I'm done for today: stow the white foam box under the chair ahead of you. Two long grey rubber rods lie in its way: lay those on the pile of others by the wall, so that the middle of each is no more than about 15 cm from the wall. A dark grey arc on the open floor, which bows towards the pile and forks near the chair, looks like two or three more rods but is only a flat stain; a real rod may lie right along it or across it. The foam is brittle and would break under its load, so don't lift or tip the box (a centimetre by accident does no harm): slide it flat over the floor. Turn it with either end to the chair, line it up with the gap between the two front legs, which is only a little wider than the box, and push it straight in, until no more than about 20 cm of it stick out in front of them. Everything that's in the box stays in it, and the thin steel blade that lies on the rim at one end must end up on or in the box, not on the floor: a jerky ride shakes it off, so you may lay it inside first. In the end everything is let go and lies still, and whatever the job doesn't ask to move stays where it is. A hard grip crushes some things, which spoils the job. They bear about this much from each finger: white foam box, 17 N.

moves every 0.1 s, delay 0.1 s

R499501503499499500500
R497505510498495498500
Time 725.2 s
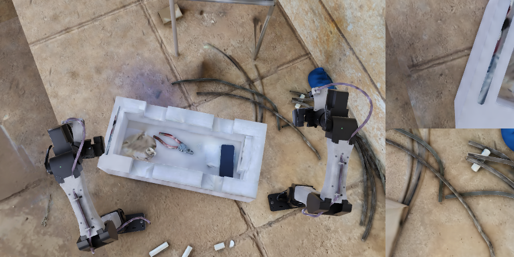C573 R602801358492588547599502514094 L405802327493589545599500515094

R492511520495490496500
R486517531493484493500
R480521541492478491500
R476526547492473490500
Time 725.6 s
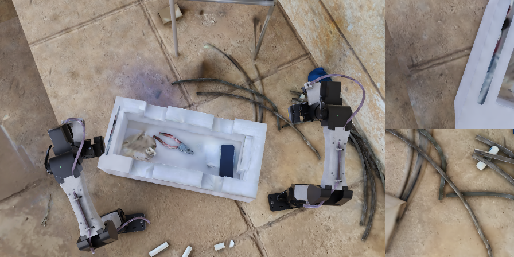C573 R599808365491593536597500524094 L405802327493589545599500515094

R471533549492469489500
R465541548491467489500
R461547545491465489500
R459551541492465490500
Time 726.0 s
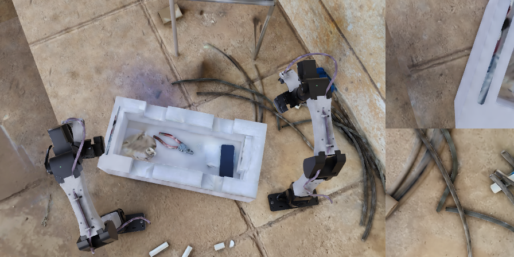C573 R589824380492598518585498553094 L405802327493589545599500515094

R460552535493466491500
R462548529494469493500
R466542523495472494500
R473532518497477496500
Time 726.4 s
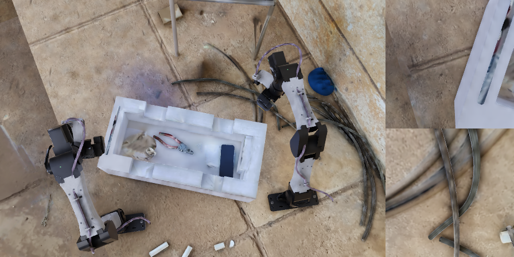C573 R576845389497600502563501578094 L405802327493589545599500515094

R481519513500484497500
R489505510502490499500
R494496510504494500500
R495494509504496501500
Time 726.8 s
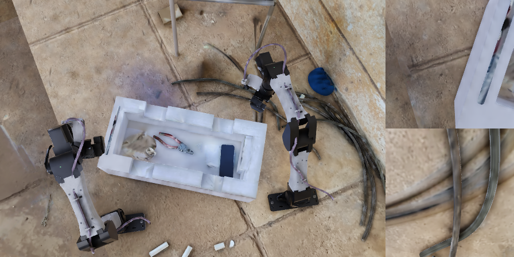C573 R571853390500600496550503586094 L405802327493589545599500515094

R495496508503497501500
R495496507503498501500
R495496507503498501500
R496497505
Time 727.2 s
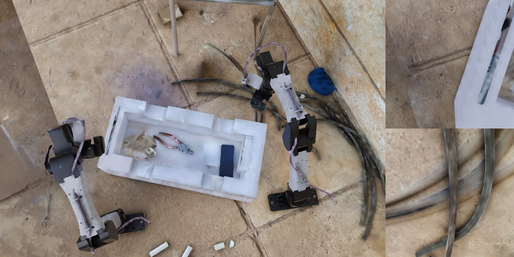C573 R571852391501600498549501587094 L405802327493589545599500515094

R496499503
R498500502
hold
hold
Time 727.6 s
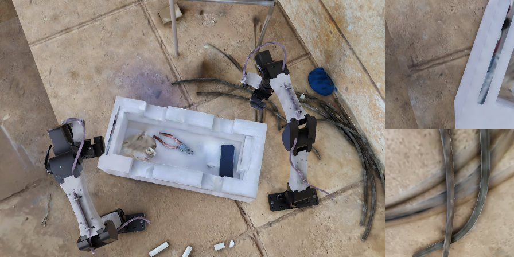C573 R570851392500600500547500588094 L405802327493589545599500515094

hold
hold
R500503500500501500495
R501505499500501500495
R502513498499501499485
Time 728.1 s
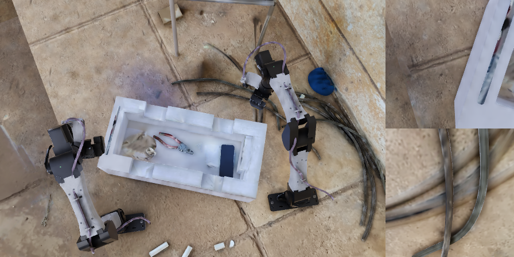C573 R570851393500600501547500588091 L405802327493589545599500515094

R504521494497501499487
R506530490496501498477
R507534489496501498482
R508534488496501498477
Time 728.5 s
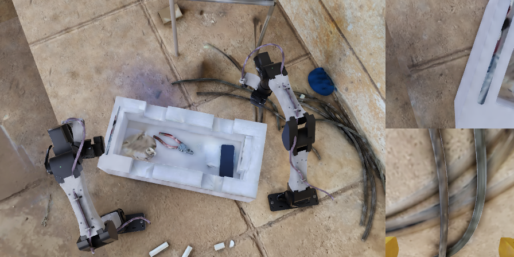C573 R569858394499600502547499588065 L405802327493589545599500515094

R509531488496501498485
R508521489496501498493
R508520490496501499493
R508521492497501499493
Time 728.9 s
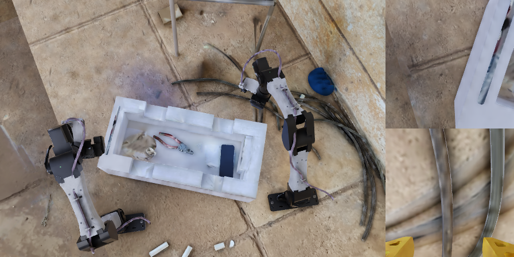C573 R570866393500600501547499588044 L405802327493589545599500515094

R508524490496501499500
R507523490496501498500
R507521490496501498500
R507519490496501498500
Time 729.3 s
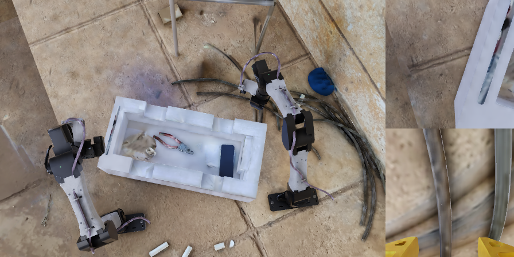C573 R570870393500600502547499588040 L405802327493589545599500515094

R508517490496501499500
R508517491496501499500
R507517490496501499500
R507515490496501499500
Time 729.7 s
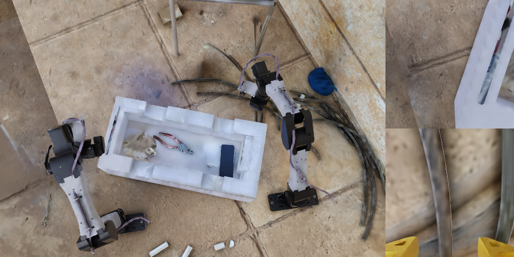C573 R570873393500600502547498588040 L405802327493589545599500515094

R507513490496501498500
R507511491496501499500
R507510491496501499500
R507509491496501499500
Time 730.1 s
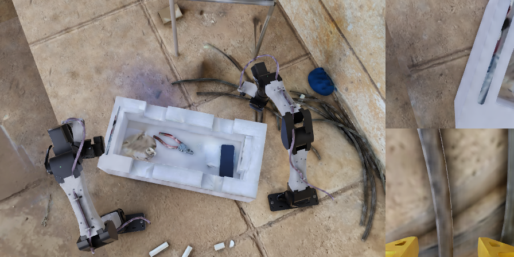C573 R570875393500600501547499588040 L405802327493589545599500515094

R507509491496501499500
R506508491497501499500
R506507493497501499500
R505504496
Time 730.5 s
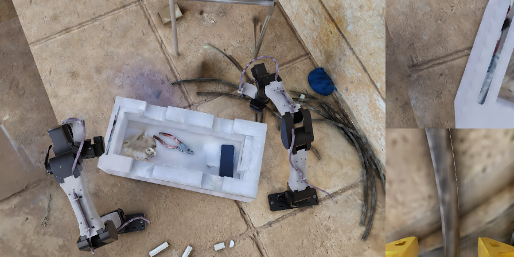C573 R570877391501600499547501588040 L405802327493589545599500515094

R504501499
R503500499
hold
hold
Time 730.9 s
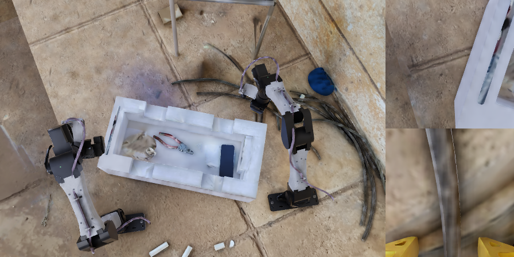C573 R571877391501600498547501588040 L405802327493589545599500515094

R501500499500501500461
R501500499500501500461
R500500499500500500486
R499500499500500500493
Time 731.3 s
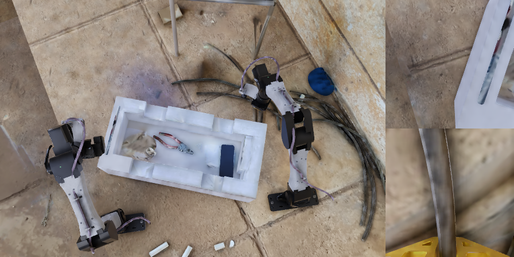C573 R572877391501600498548501588008 L405802327493589545599500515094

R499500499500500500493
R499500499500500500493
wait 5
R499497499
R499493499
R499485499
R499477501
R499463504
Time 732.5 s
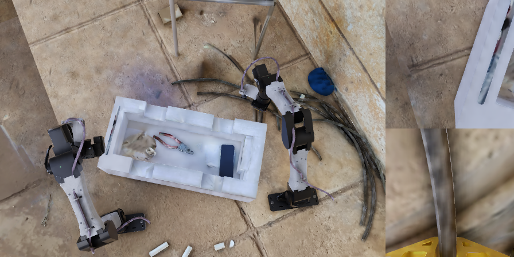C573 R572877389502600496548503588008 L405802327493589545599500515094

R497450511506500502493
R495440518509500503493
R495433519511500503493
R498431518512501503493
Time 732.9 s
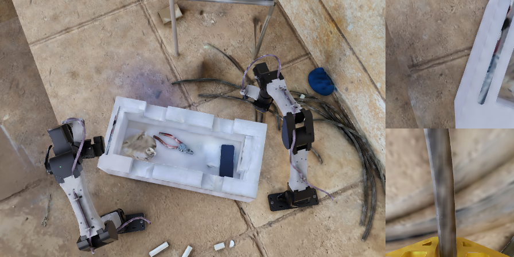C573 R573870386504599489548508588008 L405802327493589545599500515094

R501432515513502503493
R508435511514503503493
R514438508514505502493
R522439504515506502493
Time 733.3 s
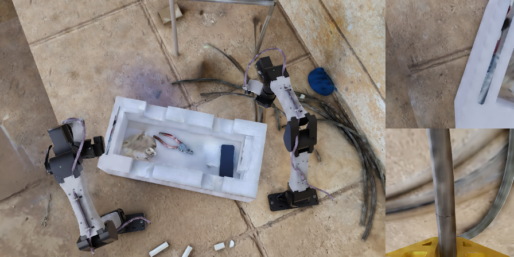C573 R574857386503600493548505587008 L405802327493589545599500515094

R526441502515507501493
R529444498515507500493
R531451492513507499493
R533458489511508498493
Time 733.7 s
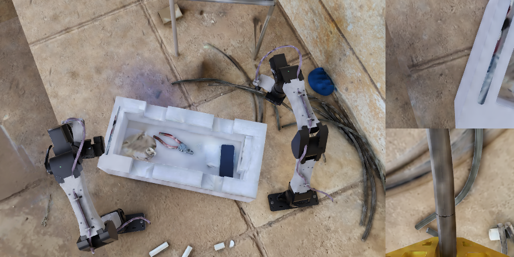C573 R582843386501600503554497584008 L405802327493589545599500515094

R535462489510508498493
R537467488508508498493
R539470486507508497493
R540475484506508497493
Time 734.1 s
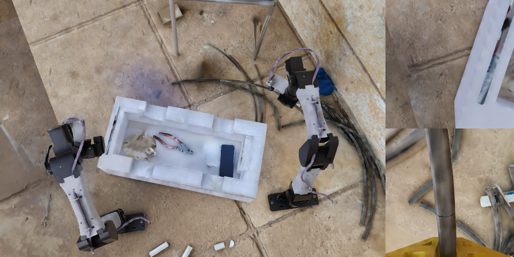C573 R593836382503600508562492578008 L405802327493589545599500515094

R540478484505507496493
R541481483504507496493
R541483483504507496493
R541484483504507496493
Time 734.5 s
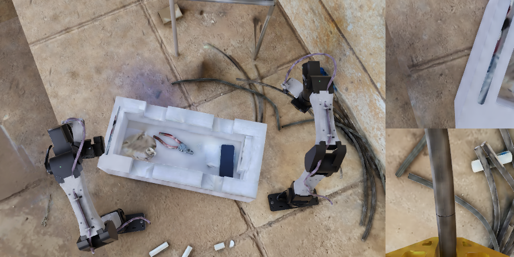C573 R606834376507600507569490571008 L405802327493589545599500515094

R541483483504506495493
R541483483505506495493
R541484483506506494493
R541484484507506493493
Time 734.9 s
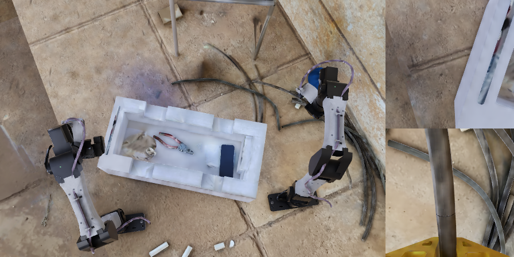C573 R619834369510599505576489564008 L405802327493589545599500515094

R541483485507506493493
R542484485507506492493
R543484485508506492493
R542485484508506491493
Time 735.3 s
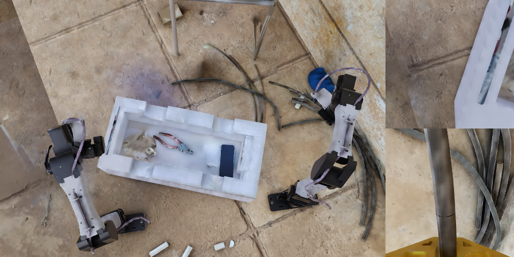C573 R633834364515599507581484556008 L405802327493589545599500515094

R542486484507506491493
R541488484507506490493
R541490484506506490493
R540493483506506490493
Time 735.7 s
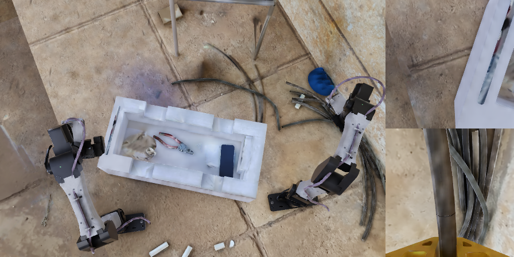C573 R646835359522597510585476547008 L405802327493589545599500515094

R540495483505506490493
R539497483505505490493
R537499484505505490493
R532503486504504490493
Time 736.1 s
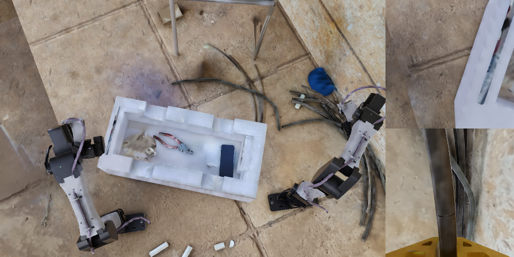C573 R659839353529595511587469539008 L405802327493589545599500515094

R527506488503503491493
R520512491503502492493
R515516494502502494493
R510521496502501495493
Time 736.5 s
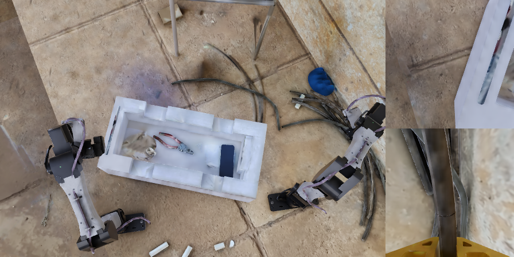C573 R666848350534593512587464534008 L405802327493589545599500515094

R508524499502500496493
R506527499501500497493
R505525500
R505520500
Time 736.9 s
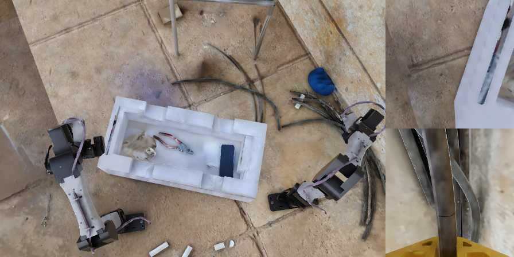C573 R667858349537592514586460533008 L405802327493589545599500515094

R506515501
R507511502
R507510501
R506508501
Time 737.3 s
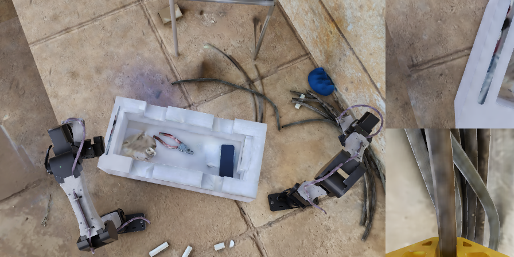C573 R666866349537592514586461533008 L405802327493589545599500515094

R506503501
R507502502
R507502502
R507504502
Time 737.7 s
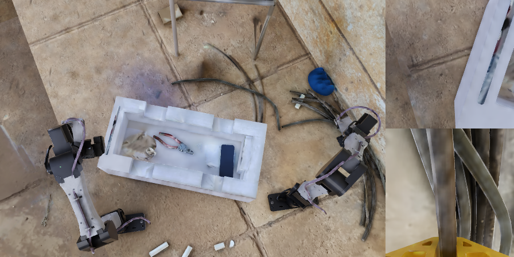C573 R666869349536592514586461533008 L405802327493589545599500515094

R507503502
R507501502
R507500502
R507498502
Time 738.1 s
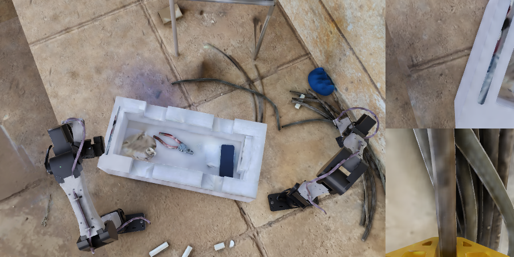C573 R666871349536592514586461533008 L405802327493589545599500515094

R507497502
R508496502
R508496503
R507495503
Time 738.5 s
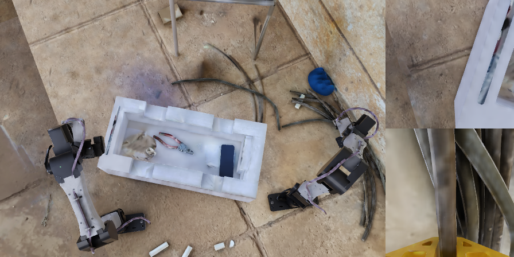C573 R666872348536592514586461533008 L405802327493589545599500515094

R507495503
R507494503
R506494503
R505494503
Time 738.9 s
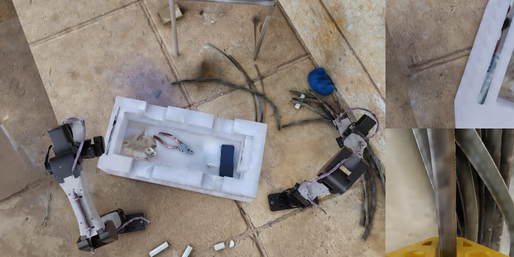C573 R667872348537592513586461534008 L405802327493589545599500515094

R503496503
R502497502
R501498502
R500499502
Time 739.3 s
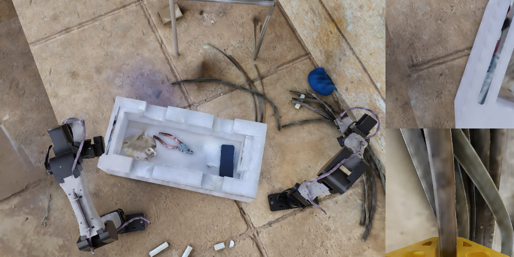C573 R668871349538591513585460533008 L405802327493589545599500515094

hold
hold
hold
R499500501500500500521
R499500500500500500521
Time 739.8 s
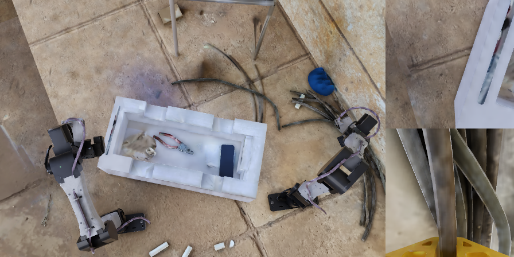C573 R668871349538591513585459533011 L405802327493589545599500515094

R499500501500500500515
hold
hold
hold
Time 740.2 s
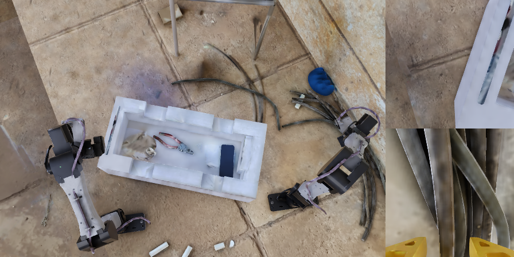C573 R668871349539591513585459533028 L405802327493589545599500515094

R498497499
R497495498
R492488497
R489481496
R487470497502500498505
R485464498504500498505
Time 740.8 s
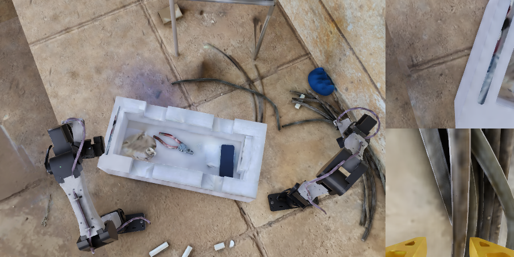C573 R666869346537592511586462534029 L405802327493589545599500515094

R484463499504500498505
R483463499504501498500
R484467500503501498500
R486470499503501498500
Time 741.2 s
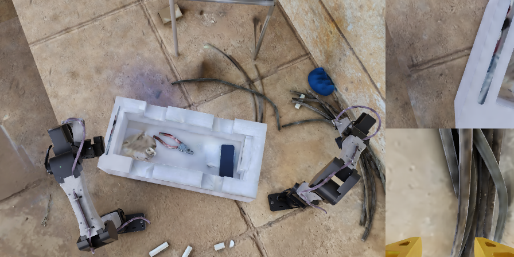C573 R660859344536592511586462535035 L405802327493589545599500515094

R491477500503501498500
R493482500503501498500
R495488501503501498500
R496491501
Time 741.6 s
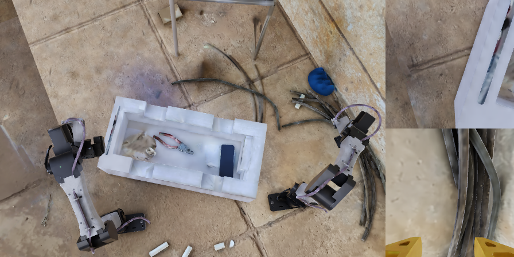C573 R658853344537592512586461534035 L405802327493589545599500515094

R497493501
R497494501
R497494501
R497494501
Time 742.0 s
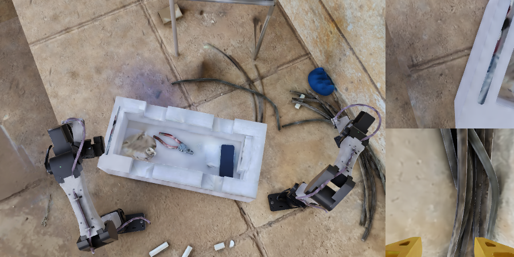C573 R657853344538592512585460533035 L405802327493589545599500515094

R497496500
R498498500
hold
hold
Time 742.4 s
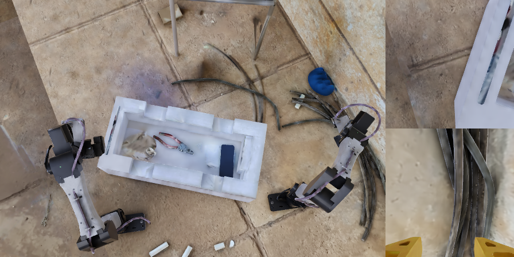C573 R657851344539591514585459533035 L405802327493589545599500515094

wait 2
R499500503500499501500
R496498513500496502500
R490495530501492503500
R484493550502488505500
